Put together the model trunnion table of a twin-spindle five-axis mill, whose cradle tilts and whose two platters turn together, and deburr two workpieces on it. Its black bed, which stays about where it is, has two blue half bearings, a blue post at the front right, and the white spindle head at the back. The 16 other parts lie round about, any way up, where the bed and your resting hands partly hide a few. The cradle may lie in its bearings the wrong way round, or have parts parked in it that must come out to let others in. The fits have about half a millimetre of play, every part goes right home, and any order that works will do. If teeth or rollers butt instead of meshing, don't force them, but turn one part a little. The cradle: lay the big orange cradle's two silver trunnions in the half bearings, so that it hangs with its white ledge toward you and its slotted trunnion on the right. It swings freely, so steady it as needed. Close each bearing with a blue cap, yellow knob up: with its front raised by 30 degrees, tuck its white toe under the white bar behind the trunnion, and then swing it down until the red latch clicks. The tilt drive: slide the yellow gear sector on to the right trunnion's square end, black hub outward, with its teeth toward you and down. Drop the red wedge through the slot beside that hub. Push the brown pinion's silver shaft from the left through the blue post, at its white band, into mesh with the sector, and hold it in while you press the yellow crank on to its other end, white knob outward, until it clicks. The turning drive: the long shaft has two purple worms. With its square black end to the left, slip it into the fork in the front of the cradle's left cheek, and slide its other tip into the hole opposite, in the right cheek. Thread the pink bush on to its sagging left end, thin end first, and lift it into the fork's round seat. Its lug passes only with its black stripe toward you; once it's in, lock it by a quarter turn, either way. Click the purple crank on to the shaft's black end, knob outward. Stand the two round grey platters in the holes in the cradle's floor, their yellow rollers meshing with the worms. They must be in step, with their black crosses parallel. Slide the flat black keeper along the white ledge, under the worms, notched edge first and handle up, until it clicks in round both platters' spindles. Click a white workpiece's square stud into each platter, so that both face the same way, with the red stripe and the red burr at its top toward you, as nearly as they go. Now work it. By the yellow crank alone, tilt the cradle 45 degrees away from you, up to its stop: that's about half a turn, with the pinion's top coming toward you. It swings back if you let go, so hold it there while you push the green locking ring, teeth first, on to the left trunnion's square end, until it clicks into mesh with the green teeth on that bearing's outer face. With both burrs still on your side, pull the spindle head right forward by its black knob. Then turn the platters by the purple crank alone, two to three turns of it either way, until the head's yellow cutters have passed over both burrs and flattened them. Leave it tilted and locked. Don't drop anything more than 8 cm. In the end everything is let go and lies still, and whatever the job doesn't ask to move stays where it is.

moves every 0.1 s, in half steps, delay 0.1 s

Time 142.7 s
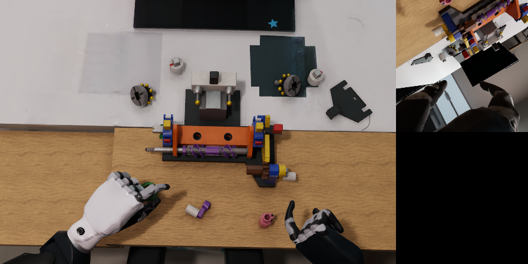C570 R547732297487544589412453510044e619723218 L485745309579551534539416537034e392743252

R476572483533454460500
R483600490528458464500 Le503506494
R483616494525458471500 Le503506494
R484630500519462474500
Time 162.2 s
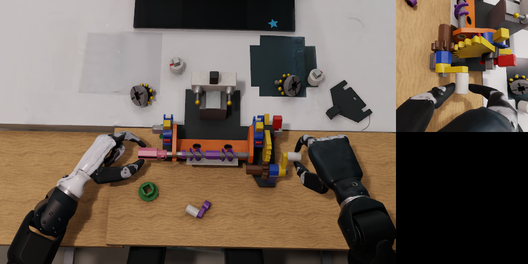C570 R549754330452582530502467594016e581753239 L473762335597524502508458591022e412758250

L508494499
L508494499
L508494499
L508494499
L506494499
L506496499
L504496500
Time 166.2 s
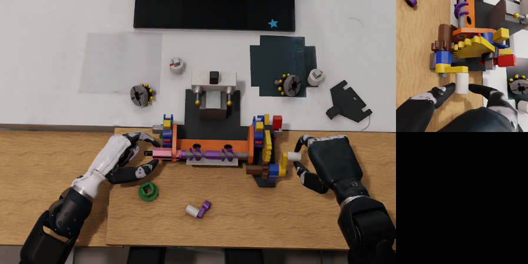C570 R549754330452582530502467594016e581753239 L481761335597525503508459591022e415759250

L509498495
L509498495
L509500495
L510500497
L508500497
L504498500482502500490
L500498502462502501490
L502496500454502502490
L500496500452502502490
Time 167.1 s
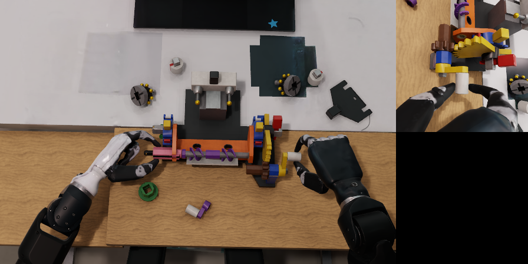C570 R549754330452582530502467594016e581753239 L481761335597525499507476597022e414758252

L500494502450502502490
L500494502450502502490
L498494504452500502490
L499494506452500502490
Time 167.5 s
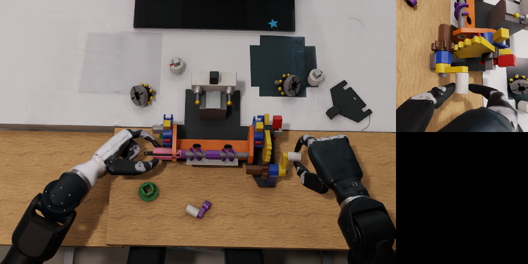C570 R549754330452582530502467594016e581753239 L481761335597521491507513599022e410752259

L497498504453504510490
L499496506455506510490
L501496506455504508490
L501498506454504506490
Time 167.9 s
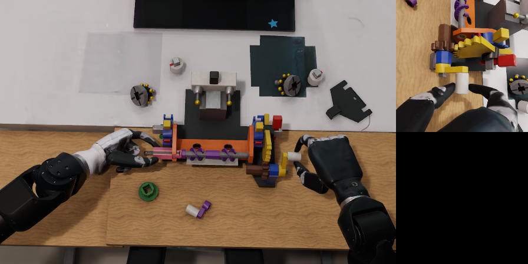C570 R549754330452582530502467594016e581753239 L481762335597517484507547588022e398729276

L501498506454504506490
L501498506452504506490
L501496506452502506490
L501494508454502506490
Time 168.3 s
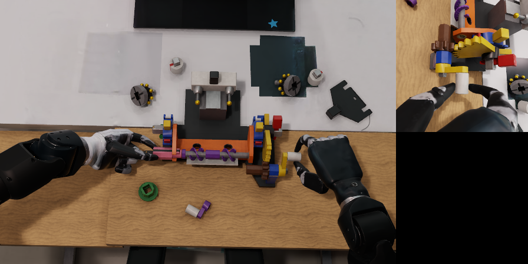C570 R549754330452582530502467594016e581753239 L481762335597510478507575566022e401711289

L503494510454504504490
L503496508454504504490
L503494510474504505490
L503494508497504506490e534468518
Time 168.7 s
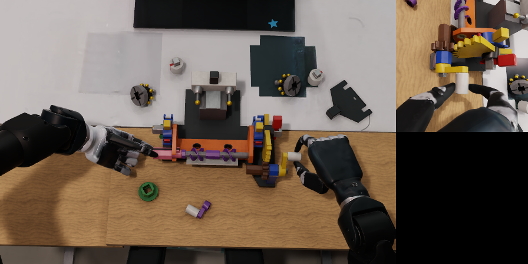C570 R549754330452582530502467594016e581753239 L480762335597502475508592538022e412695300

L503496506
L502496504
L502498504
L502498504
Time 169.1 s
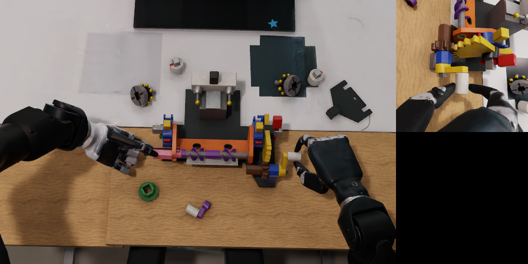C570 R549754330452582530502467594016e581753239 L480762335596504474506593537022e415692302

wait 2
L500500500
L500500500500500500523
L500500500500500500523e511488505
L500500500500500500513e511488505
L494500503500500504505
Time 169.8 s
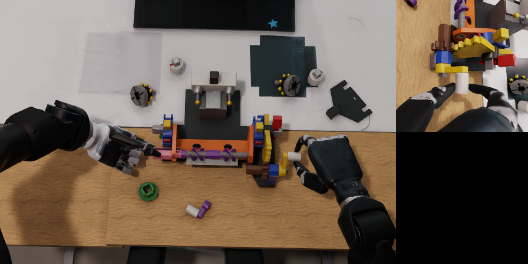C570 R549754330452582530502467594016e581753239 L482762335596503474507593537034e416691302

L495498505
L494498503
L496500500
L477506491
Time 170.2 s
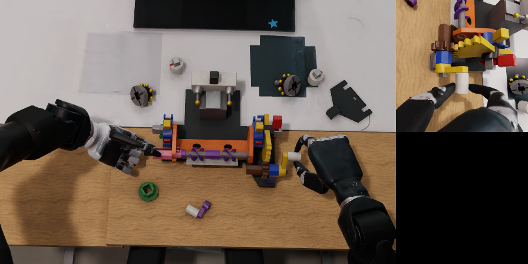C570 R549754330452582530502467594016e581753239 L482762335596504473506593537035e416690302

L459510479500498498500
L464502454514506502509
L479494430527512507509
L513476408544524511517e463442480
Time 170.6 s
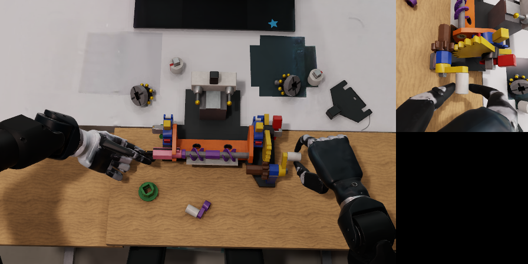C570 R549754330452582530502467594016e581753239 L477763329596508471506590544039e411688300

L533460403558532511515e478438487
L550462411564538512508
L553474423564540514500
L553490439566540516500
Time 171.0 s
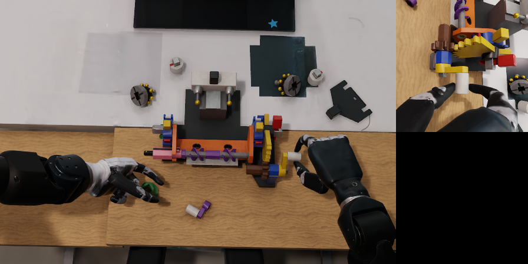C570 R549754330452582530502467594016e581753239 L482758313586533460511564576052e408679298

L560496444566542514500
L562514460566542516500e566532530
L559530473567542518500e574550527
L554558499562538517500
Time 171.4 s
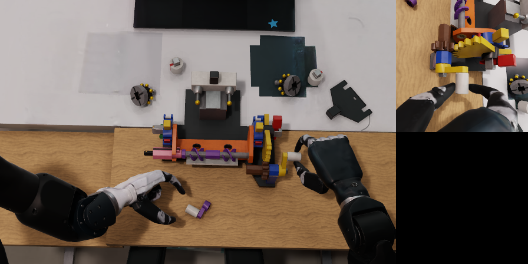C570 R549754330452582530502467594016e581753239 L493758307568564464530522593052e419681303

L552578516556536515500
L534580514534520512500
L522566499511508505500e524568499
L509538493e503544496
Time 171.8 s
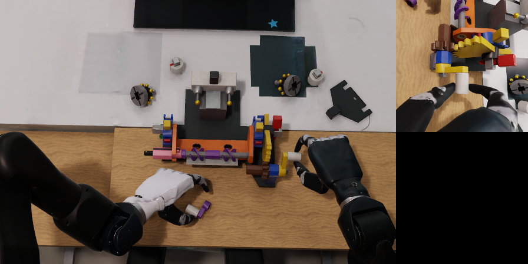C570 R549754330452582530502467594016e581753239 L502769310556579475547494588052e431692306

L500520496
L500506496
hold
L502502498
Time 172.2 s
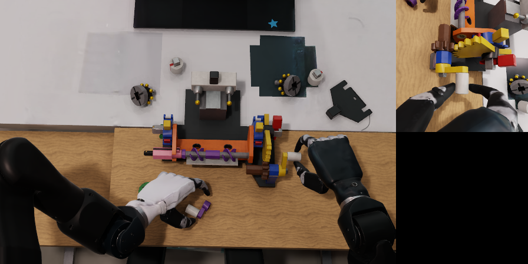C570 R549754330452582530502467594016e581753239 L502772310556579475547494588052e432697305

L502502498
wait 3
L504510498
L508518497
L510518497
L508514499
L504508502502498500466
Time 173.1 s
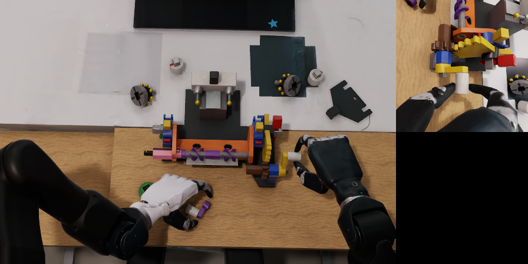C570 R549754330452582530502467594016e581753239 L504775309555579475548495588052e433699305

L502502500500498500466e494510497
L500500500500500500487
L500500502500500498488
L496502502500498500488
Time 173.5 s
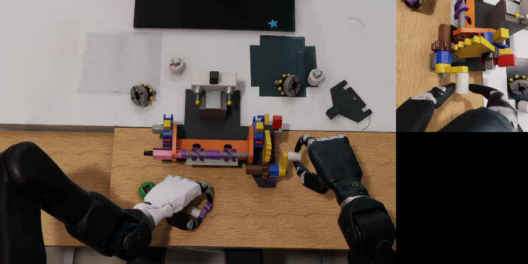C570 R549754330452582530502467594016e581753239 L505775309556579475548494587037e433701305

L496500502500498500488
L496484502
L497468504
L498452504
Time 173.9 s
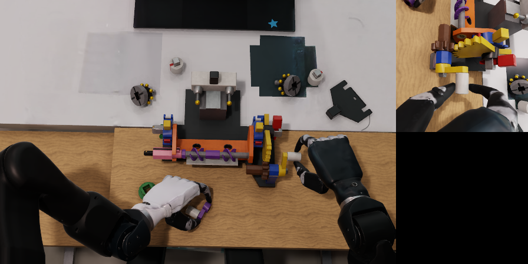C570 R549754330452582530502467594016e581753239 L504775309556579474548495588037e432700305

L503442506
L502460504
L501480506
L498494504
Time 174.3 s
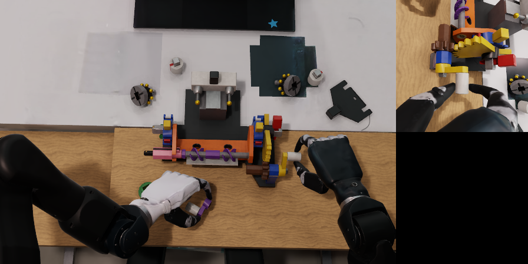C570 R549754330452582530502467594016e581753239 L504767309556579474548495588037e431694306

L498496504
hold
hold
hold
hold
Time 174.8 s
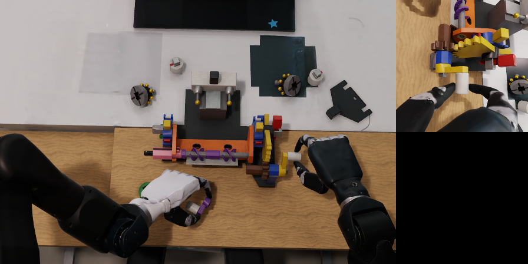C570 R549754330452582530502467594016e581753239 L504767309556579475548495588037e430693306

hold
R499508506 L475490511500494500490
R497514512 L448482522500488500490
R497516512 L445480525502488500490
R497520510496500498490 L443478525502488500490
R497522508 L439476526500488498490
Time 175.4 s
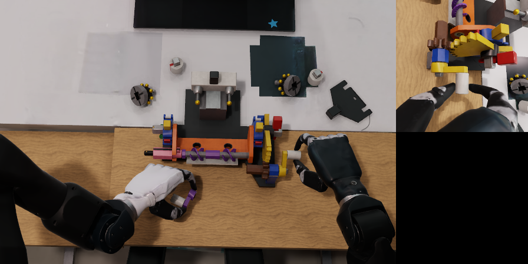C570 R549756331452582531503467594016e581753239 L496764313557579478542495591037e424690304

R499520506 L445478525502490498490
R498520504 L443478525502488500490
R498524502498498498490 L440476523500488498490
R498522500 L446478523500490498490
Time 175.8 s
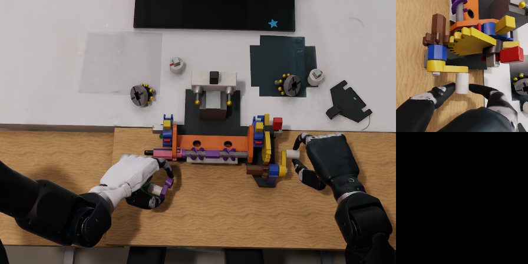C570 R549760333452583529503468595016e580753240 L485760318559579484534494594037e414685301

R498522498 L445484527502488500490
R498524496 L441486531502484498490
R498522496 L453490526500488498490e457494477
R497522492 L458504533500482500490e468510482
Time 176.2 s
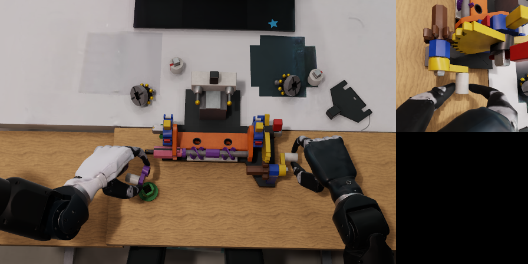C570 R549764332453583528502469595016e580754239 L474757323560579489526494596037e406681297

R497526490 L455516546502476498490
R497522492 L467520530500482500490
R497520488 L477528529500482500490
R496518486 L487534530500482498490
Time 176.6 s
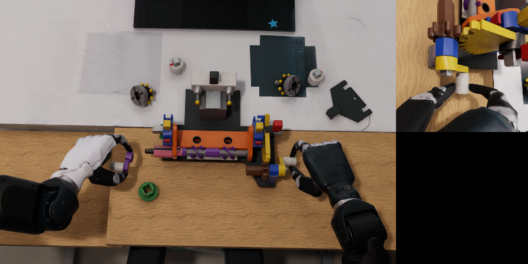C570 R549766331452583529502468595016e579755237 L466758330561579498513493599037e402683295

R496520484 L490538531500482498490
R496516486500498500490 L495532523500486498490
R500510480502500500490 L508524515500490498490
R503508475 L516518512500492498490
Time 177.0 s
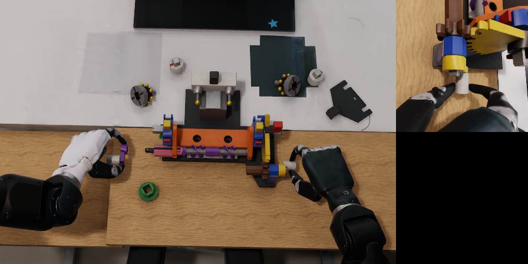C570 R549768329452583530502467595016e579756234 L463764335561579505502492600037e403688296

R503504477502502500490 L519514508e511526505
R503500488 L519508504e506520501
R502500496 L516506498
L520504498
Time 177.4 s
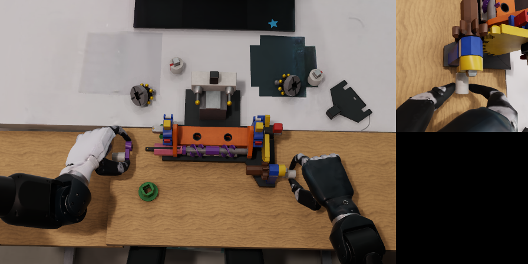C570 R549769325452583530502467594016e579756230 L466765337561579507499492600037e405692297

L520504498
L518502498
L512502499
L508502499
